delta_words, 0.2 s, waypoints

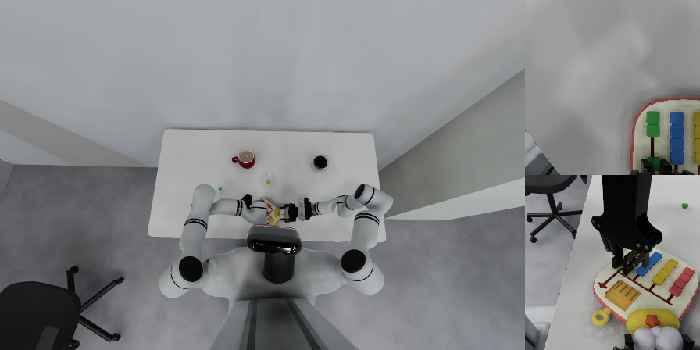R 102 1238 192, -70 71 1, 1 0 100, 52. L -12 1233 162, 3 100 0, 66 -2 75, 12. Camera 1264, 0 95 30, 100 0 0

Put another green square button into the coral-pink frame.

R right 0 tipaway 0 close 5 L left 14 down 1 away 12 tipaway 0 close 12
